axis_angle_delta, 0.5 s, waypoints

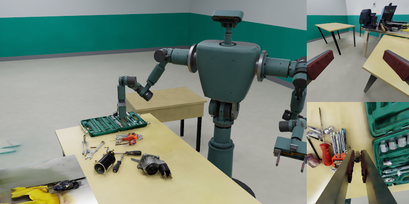R 302 -559 76, 0 0 -100, -80 -60 0, 9. L 514 417 180, 96 -1 -26, -1 -100 0, 86. Base. Camera 1752 471 862, -82 -46 -34, -49 87 0

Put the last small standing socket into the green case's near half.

right position: -11.4 -6.2 -0.9; rotation: 0.00 0.00 1.00 31.1; gripper: 0.0
left position: 0.0 0.0 0.0; rotation: 0.33 -0.78 -0.53 0.1
base: 0.0 0.0 -0.1
